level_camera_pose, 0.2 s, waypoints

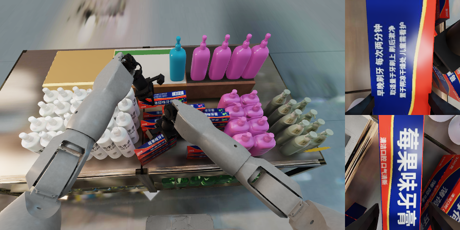R -39 780 350, -24 96 -13, -56 -3 83, 59. L -90 650 477, 42 89 -19, 2 -21 -98, 47. Base. Head 0 58. Camera 934, 0 85 52, 100 -1 0
R490695337476596487444497583059 L477663369542589481502479402047 B500500500 E500500

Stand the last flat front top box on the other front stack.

R491686339475597494445491583066 L477663369542589481502479402031
